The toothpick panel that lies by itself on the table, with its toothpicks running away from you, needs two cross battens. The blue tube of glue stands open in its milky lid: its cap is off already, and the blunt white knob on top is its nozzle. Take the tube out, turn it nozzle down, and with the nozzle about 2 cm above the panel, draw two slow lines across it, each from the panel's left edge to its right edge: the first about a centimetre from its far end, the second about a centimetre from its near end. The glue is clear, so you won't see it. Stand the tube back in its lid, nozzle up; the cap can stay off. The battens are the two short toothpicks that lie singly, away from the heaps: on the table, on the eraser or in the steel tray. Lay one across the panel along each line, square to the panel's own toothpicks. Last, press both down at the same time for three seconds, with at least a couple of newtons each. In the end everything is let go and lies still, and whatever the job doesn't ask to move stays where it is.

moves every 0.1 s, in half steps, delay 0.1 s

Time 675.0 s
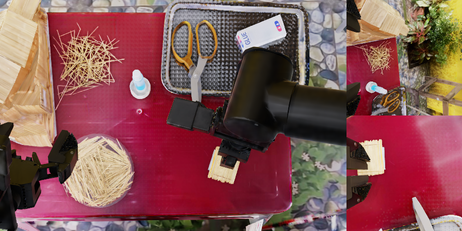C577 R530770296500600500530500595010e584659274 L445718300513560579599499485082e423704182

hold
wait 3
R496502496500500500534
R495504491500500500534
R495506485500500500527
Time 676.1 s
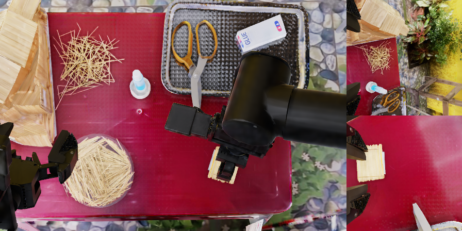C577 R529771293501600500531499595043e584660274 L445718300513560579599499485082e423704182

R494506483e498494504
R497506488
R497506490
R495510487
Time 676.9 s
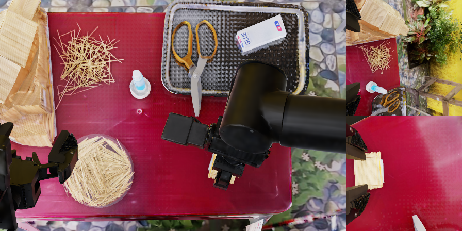C577 R528773289501600500531500595043e583661274 L445718300513560579599499485082e423704182

R500510496
R500508496
R500508496
R498508498
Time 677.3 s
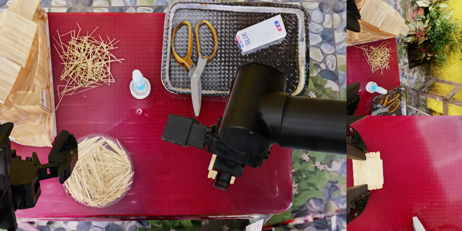C577 R528774289501600500531500595043e583661274 L445718300513560579599499485082e423704182

R498508496
R498508496
R500510496
R500510498
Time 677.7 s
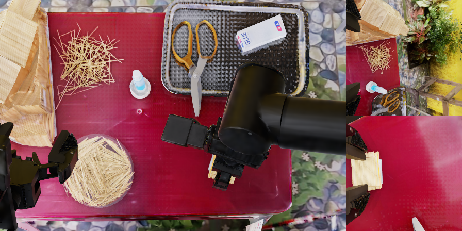C577 R528775289501600500531500595043e583662274 L445718300513560579599499485082e423704182

R500508496
R500500500
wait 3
R500504498
R500508498
R500508498
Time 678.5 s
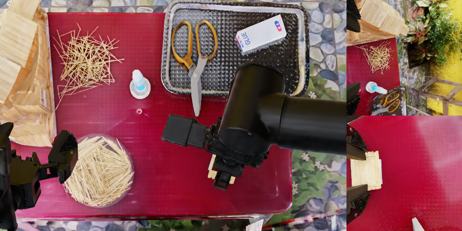C577 R528775289500600500531500595043e583662274 L445718300513560579599499485082e423704182

R502506498
R502506498
R500506498
R500506498
R502506498
R502506498
R500506498
R500506498
R502506498
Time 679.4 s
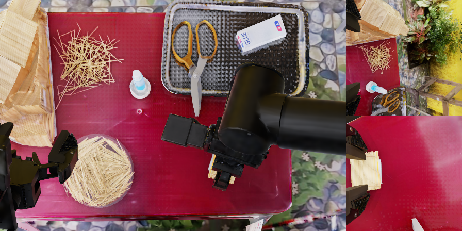C577 R528775289500600500531500595043e583662274 L445718300513560579599499485082e423704182

R502506498
R500506498
R500506498
R500506498
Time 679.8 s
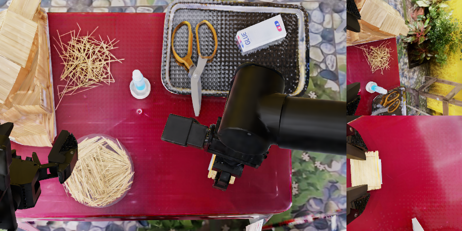C577 R528775289500600500531500595043e583662274 L445718300513560579599499485082e423704182

R502506498
R502506498
R500506498
R500506498
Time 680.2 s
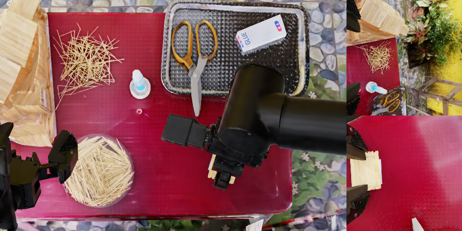C577 R528775289500600500531500595043e583662274 L445718300513560579599499485082e423704182

R502506498
R502506498
R500506498
R500506498
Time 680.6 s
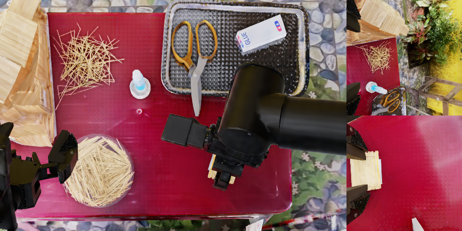C577 R528775289500600500531500595043e583662274 L445718300513560579599499485082e423704182

R502506498
R502506498
R500506498
R500506498
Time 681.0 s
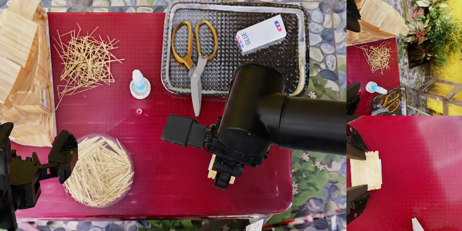C577 R528775289500600500531500595043e583662274 L445718300513560579599499485082e423704182

R502506498
R502506498
R500506498
R500506498
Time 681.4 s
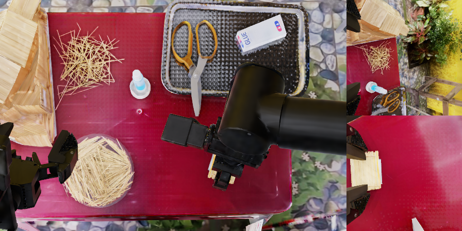C577 R528775289500600500531500595043e583662274 L445718300513560579599499485082e423704182

R502506498
R502506498
R500506498
R500506498
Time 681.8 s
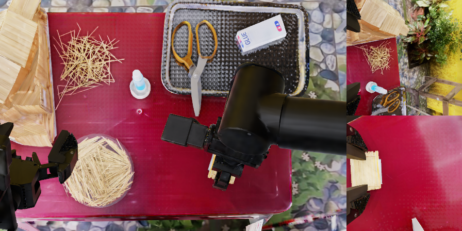C577 R528775289500600500531500595043e583662274 L445718300513560579599499485082e423704182

R502506498
R502506498
R500506498
R500506498
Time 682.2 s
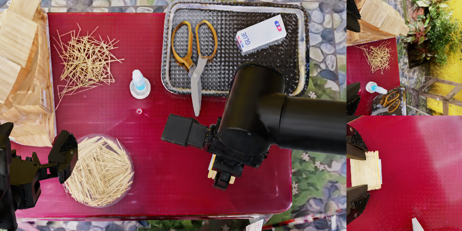C577 R528775289500600500531500595043e583662274 L445718300513560579599499485082e423704182

R502506498
R502506498
R500504498
R500502498
R504472496
R509442495
R516422500502500500538
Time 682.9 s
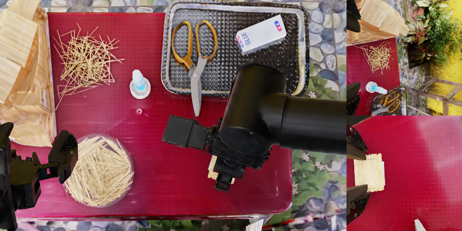C577 R529772288501600499531501595043e584660274 L445718300513560579599499485082e423704182

R522418498502500502538
R518440498502500502532
R510460501502500500515
R502482496e504478504
